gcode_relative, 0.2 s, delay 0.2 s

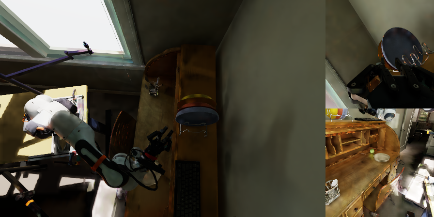R 776 -227 551, 69 68 25, 68 -48 -55, 31. Camera 739 -320 1270, 3 28 -96, 99 -13 0

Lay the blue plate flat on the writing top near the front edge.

G91 G1 X0.7 Y-0.4 Z-0.7 A0.1 B-0.1 C-0.1 S30.5
